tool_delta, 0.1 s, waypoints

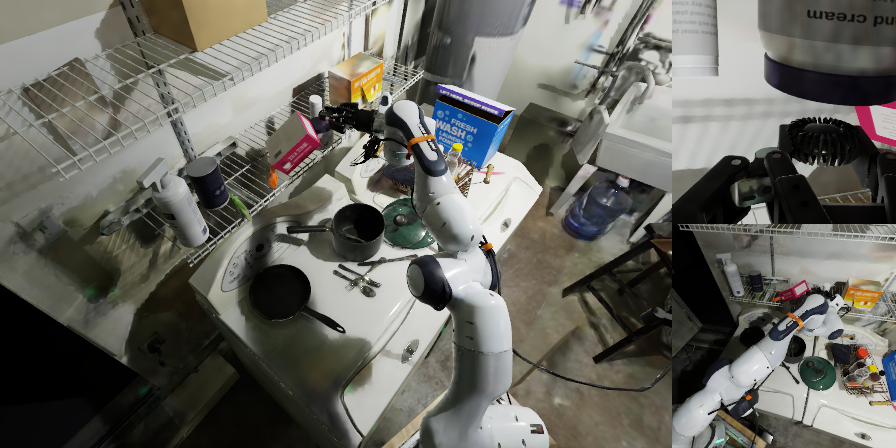R -33 631 952, -93 6 37, -37 1 -93, 37. Camera 1056, 0 78 62, 100 0 0

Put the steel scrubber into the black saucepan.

R490505469500500501464
